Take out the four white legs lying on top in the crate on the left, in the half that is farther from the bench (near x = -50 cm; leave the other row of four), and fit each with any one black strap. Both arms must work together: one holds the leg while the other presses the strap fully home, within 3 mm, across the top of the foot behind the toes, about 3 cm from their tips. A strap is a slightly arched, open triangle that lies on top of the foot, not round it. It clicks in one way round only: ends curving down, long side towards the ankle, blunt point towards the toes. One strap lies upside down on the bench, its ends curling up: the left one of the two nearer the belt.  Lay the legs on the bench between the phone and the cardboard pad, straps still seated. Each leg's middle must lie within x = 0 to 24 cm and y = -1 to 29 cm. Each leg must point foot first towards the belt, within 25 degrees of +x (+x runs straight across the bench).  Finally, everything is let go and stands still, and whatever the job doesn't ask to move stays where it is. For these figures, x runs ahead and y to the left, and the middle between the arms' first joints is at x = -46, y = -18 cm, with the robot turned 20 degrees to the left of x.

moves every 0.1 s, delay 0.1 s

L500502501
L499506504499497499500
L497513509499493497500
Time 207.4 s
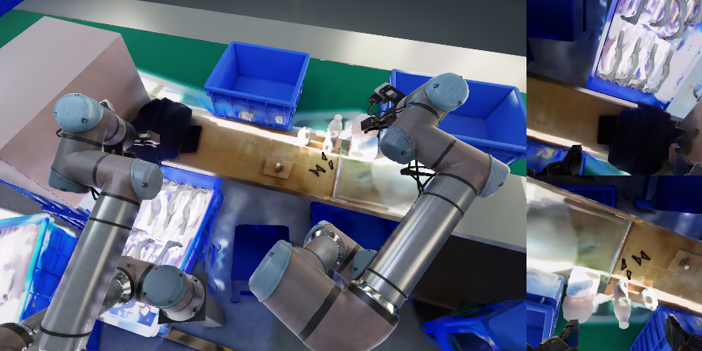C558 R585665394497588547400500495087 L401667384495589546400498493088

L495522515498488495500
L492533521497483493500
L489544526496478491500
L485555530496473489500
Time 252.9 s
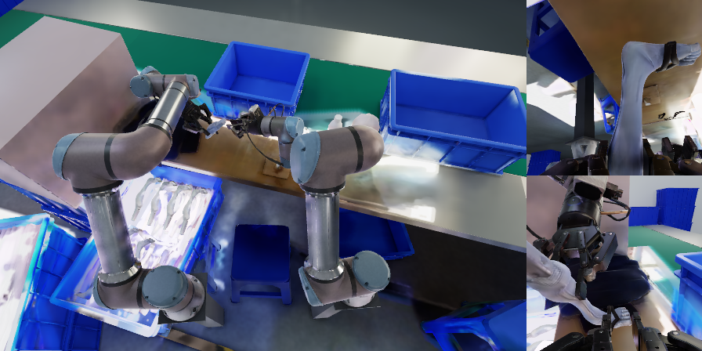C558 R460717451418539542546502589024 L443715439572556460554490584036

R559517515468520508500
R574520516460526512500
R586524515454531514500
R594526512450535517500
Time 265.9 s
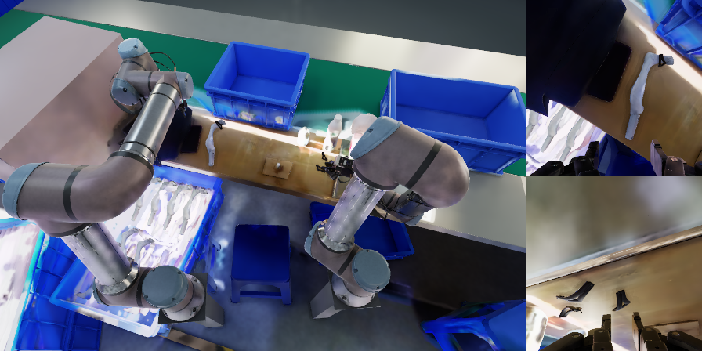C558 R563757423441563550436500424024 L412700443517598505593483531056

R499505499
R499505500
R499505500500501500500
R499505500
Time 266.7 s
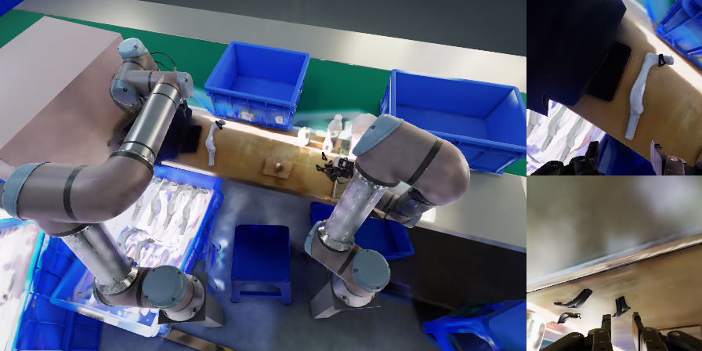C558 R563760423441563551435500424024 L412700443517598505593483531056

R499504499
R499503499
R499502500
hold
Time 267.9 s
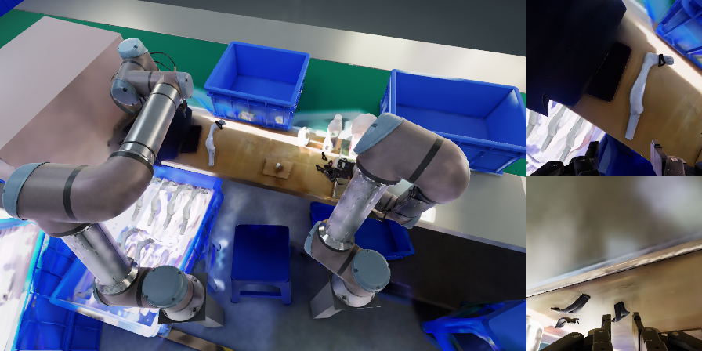C558 R563761423441563551435500424024 L412700443517598505593483531056

R499503501
R499503501
R499504501
R499504501
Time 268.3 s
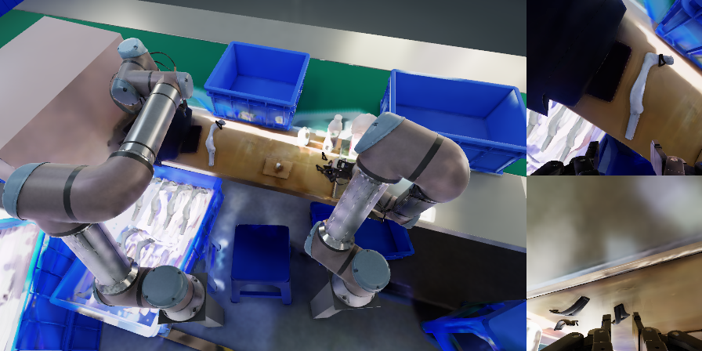C558 R562762423441563550435500424024 L412700443517598505593483531056

R499504501
R499503501
R499503501
R500503501
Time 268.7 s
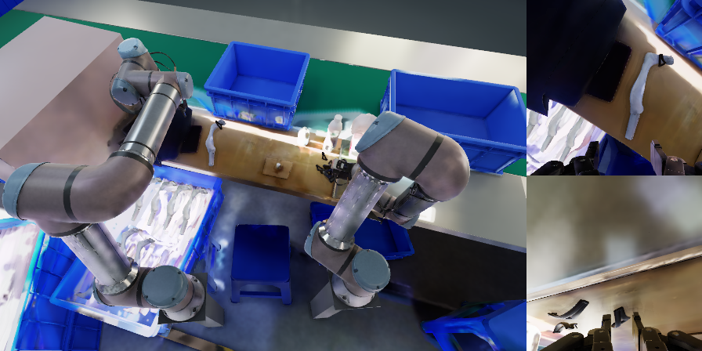C558 R562763423441563550435500424024 L412700443517598505593483531056

R500504501
R500504501
R500504501
R500504500
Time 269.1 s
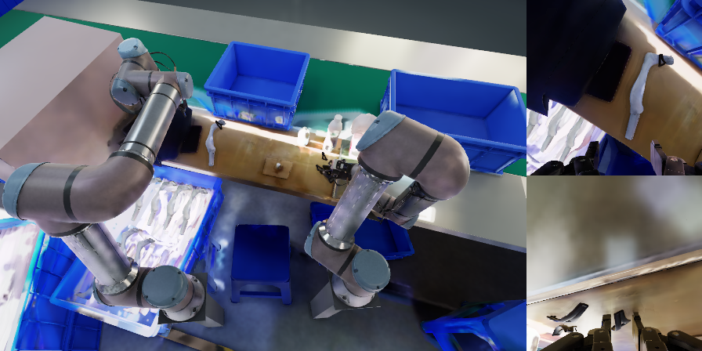C558 R562764423441563550435500424024 L412700443517598505593483531056

R500503500
R500503500
R500500500
hold
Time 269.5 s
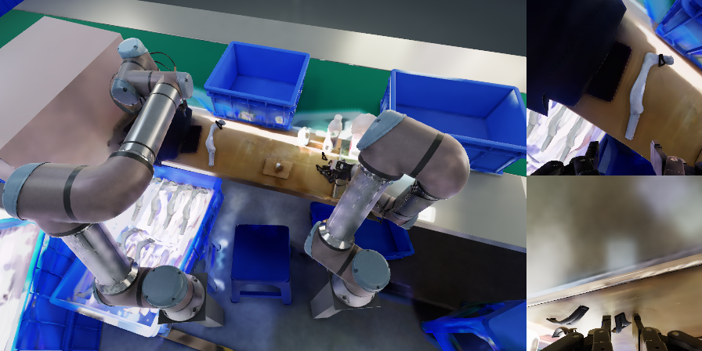C558 R562764423441563551435500424024 L412700443517598505593483531056

R500499499
R500498499
R501497499
R501496499
R501496500
R501497500501500500486
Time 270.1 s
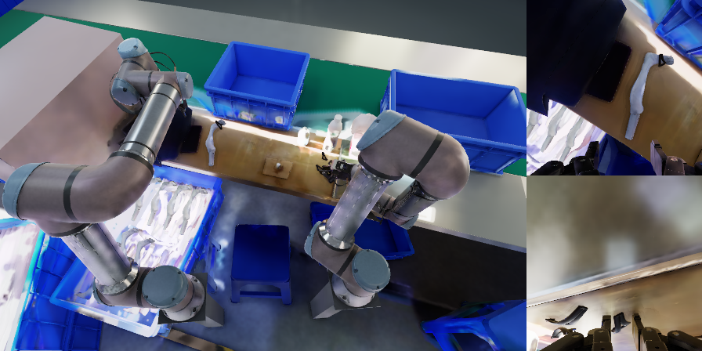C558 R562764423441563550435499424024 L412700443517598505593483531056

R501499501501500500486
R501499501501500500486
hold
R500500500500500500492
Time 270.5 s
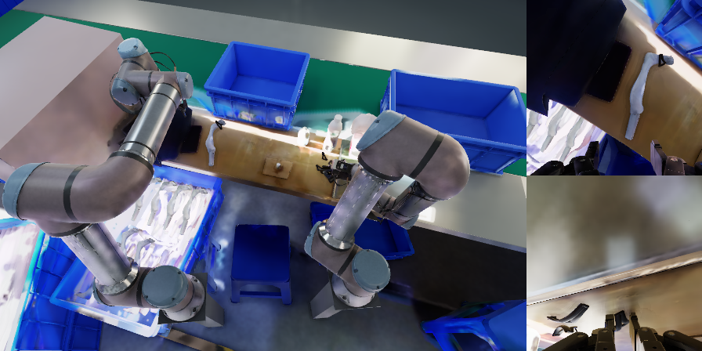C558 R562764423441563551435500424014 L412700443517598505593483531056

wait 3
R500497500
R500495500
R500495500
R501495500
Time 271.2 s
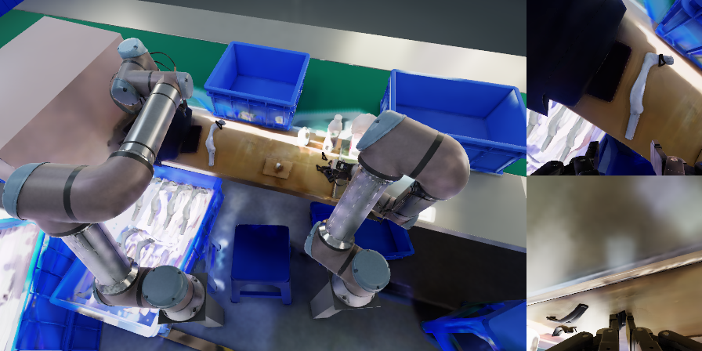C558 R562764423441563550435500424010 L412700443517598505593483531056

R501496501
R501497501
R501498501
R501498501
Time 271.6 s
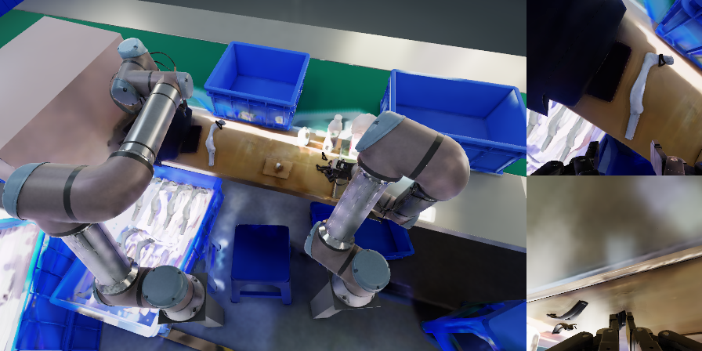C558 R562763423441563550435499424010 L412700443517598505593483531056

R501498501
hold
hold
hold
hold
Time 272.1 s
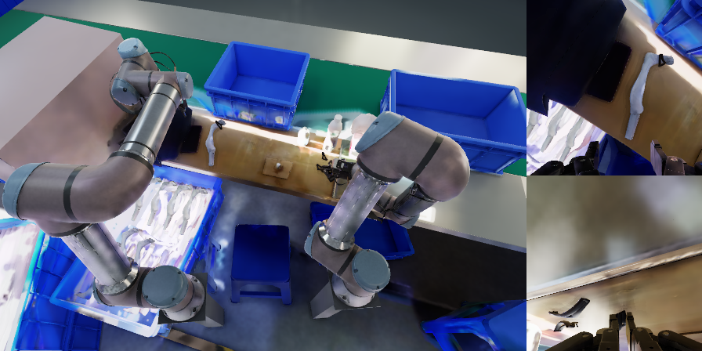C558 R562762423441563551435500424010 L412700443517598505593483531056

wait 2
R498501499500507500500
R497501498500515500500
R496501497500522500500
R494502495500527500500
R494501495500529501500
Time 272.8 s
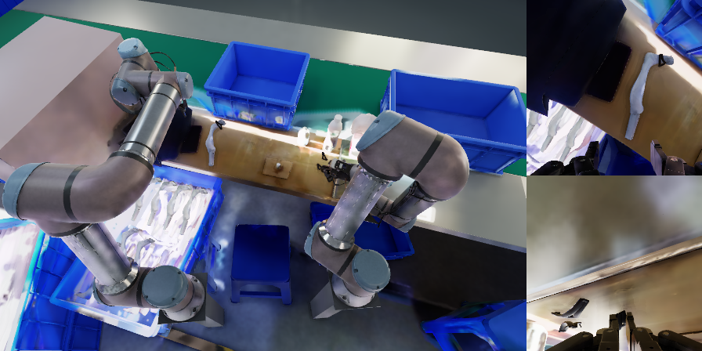C558 R562762423447563556428501431010 L412700443517598505593483531056

R493500495500530501500
R493499495500531501500
R493499495500531501500
R493499495500531501500
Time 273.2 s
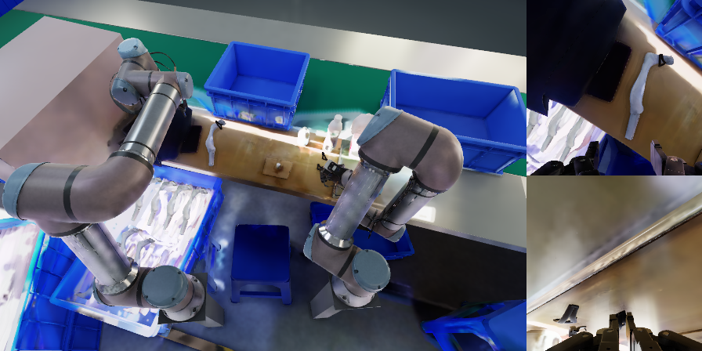C558 R561763423462563568413501451010 L412700443517598505593483531056

R493499495500531501500
R493499495500531501500
R493500495501531501500
R493500496501531501500
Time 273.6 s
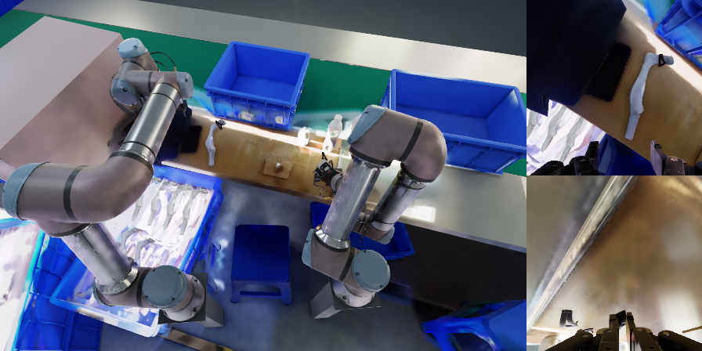C558 R560763422481564575403501475010 L412700443517598505593483531056

R493500496501531501500
R494500497501531501500
R495500497501524501500
R496500498501516500500
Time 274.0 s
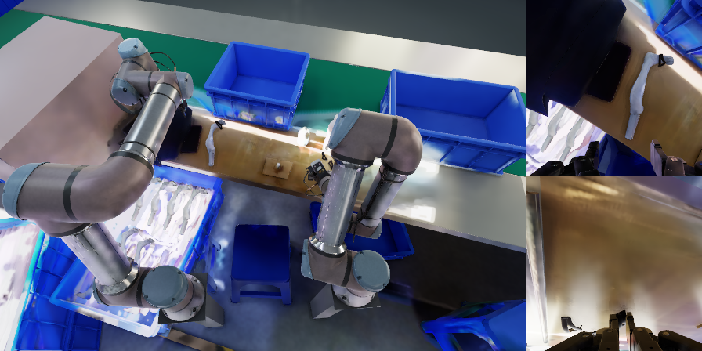C558 R558763421500563577400500500010 L412700443517598505593483531056

R497500498500509500500
R498500499500505500500
hold
hold
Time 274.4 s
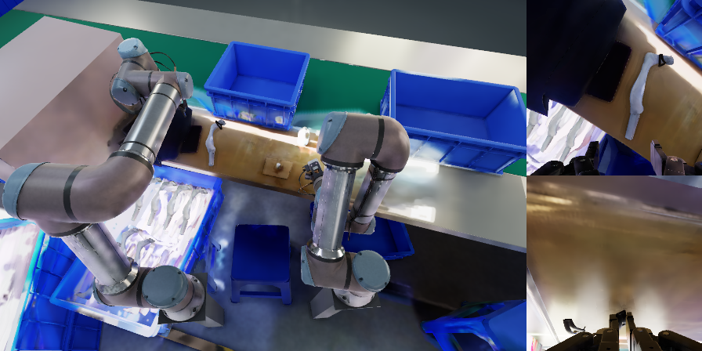C558 R557763421508563577401500510010 L412700443517598505593483531056

hold
hold
hold
hold
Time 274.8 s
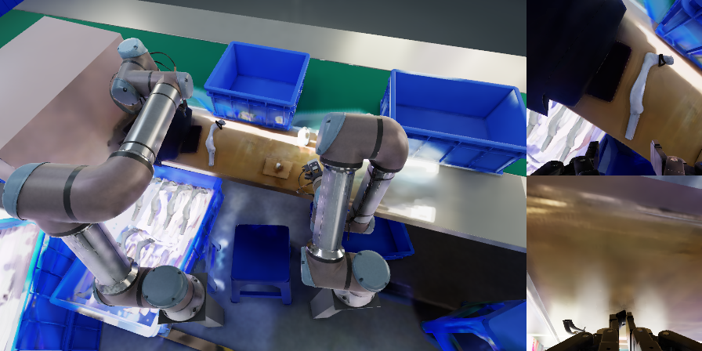C558 R557763421509563577401500511010 L412700443517598505593483531056

hold
R502500498500492500500
R503500497500484500500
R504500495500476500500
R504501494500471500500
R504501494500469500500
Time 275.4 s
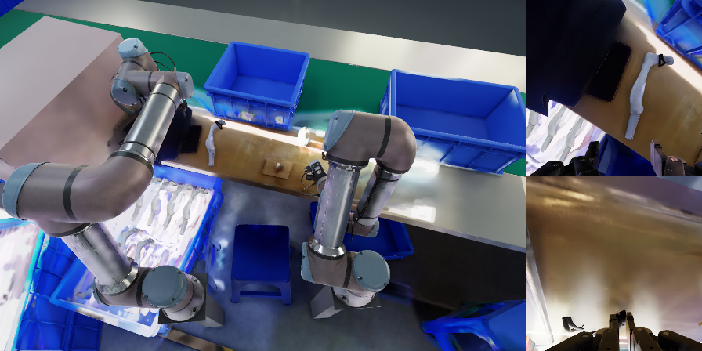C558 R558762421503563578400500503010 L412700443517598505593483531056

R504501493500468500500
R504500494500468501500
R505498494501467501500
R505498494501467501500
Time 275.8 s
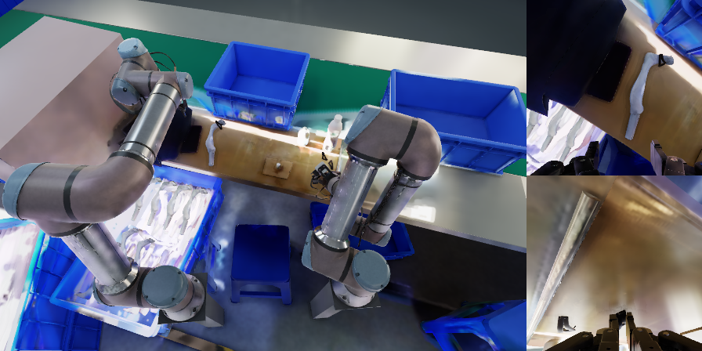C558 R559763419483564575403501477010 L412700443517598505593483531056

R505498494501467501500
R504498495501467501500
R504498495501467501500
R504498496501467501500
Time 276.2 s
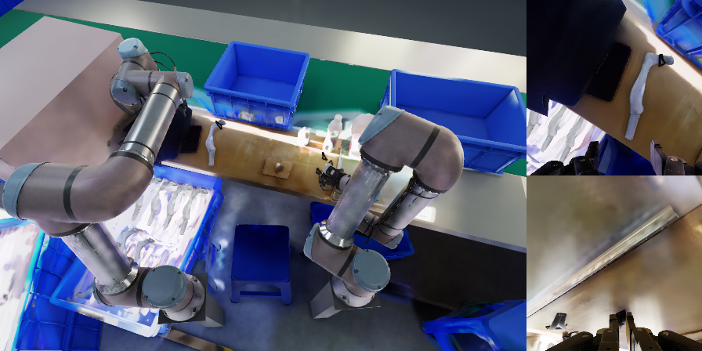C558 R560763417460564566414500448010 L412700443517598505593483531056

R504498495501467501500
R504497495501467501500
R503497495501467501500
R503497495501467500500
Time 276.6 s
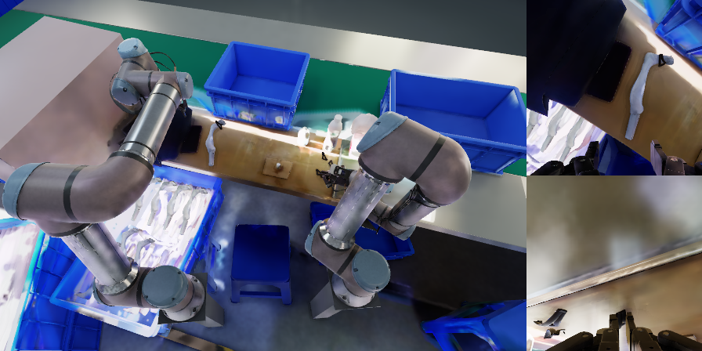C558 R561763416443563552432500427010 L412700443517598505593483531056

R503497495501467500500
R503498495500467500500
R503498495500467500500
R501498496500467500500
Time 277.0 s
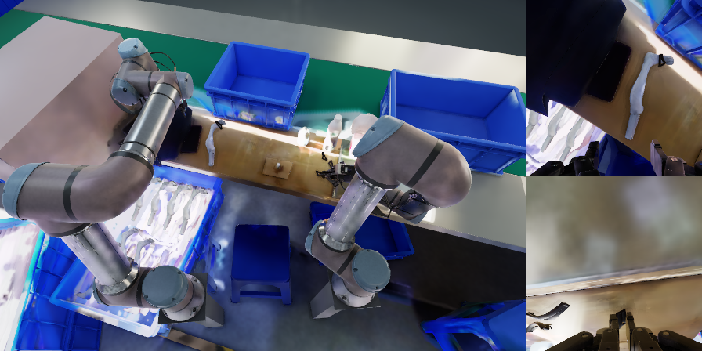C558 R562763416431563536454500411010 L412700443517598505593483531056

R500499498500467501500
R499500499500467501500
R499500500500466501500
R499501501500466501500
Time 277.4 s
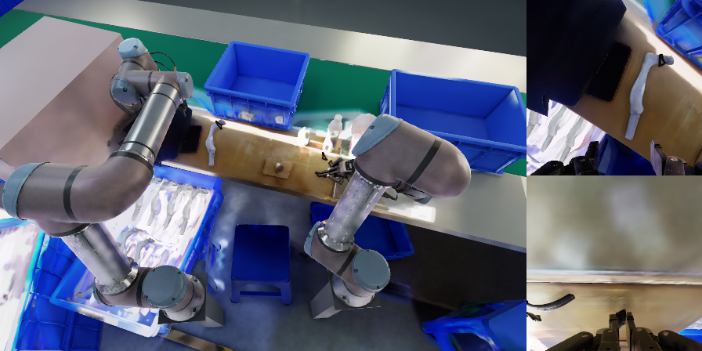C558 R562762415424563516480501402010 L412700443517598505593483531056

R498501501499466500500
R498501501499466500500
R498501501499467500500
R498501501499467500500
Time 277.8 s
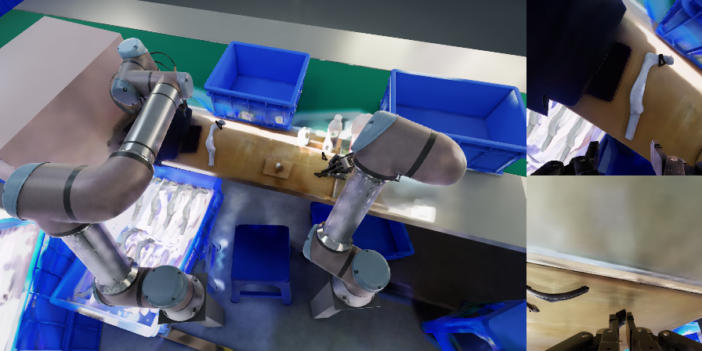C558 R562762416423563494508500400010 L412700443517598505593483531056

R498501501500467500500
R498502501500466500500
R498502501500466500500
R498503501499474500500
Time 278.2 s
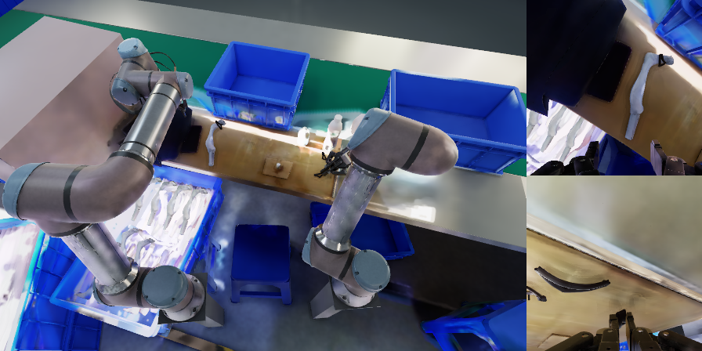C558 R561762416426563476531500405010 L412700443517598505593483531056

R499505500499482501500
R499505500499490501500
R500504500499495500500
R500504499
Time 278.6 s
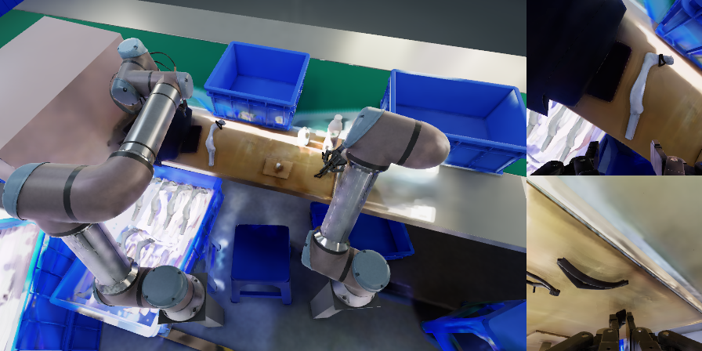C558 R561762416433563461551500414010 L412700443517598505593483531056

R500503499
R500503499500499500514
R500502499500500500514
R500502500500500500514
